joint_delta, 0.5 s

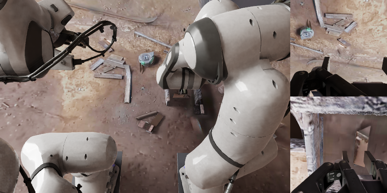R joints 23 16 -10 -154 14 170 -96, 401 -151 47, 1 0 -100, -100 -7 -1, 34. L joints 2 -64 8 -161 3 125 7, 343 269 443, 47 -1 -88, 3 100 0, 89. Camera -114 -2 969, 45 3 -89, 3 -100 -2

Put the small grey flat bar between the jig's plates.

R608274498388330384900510
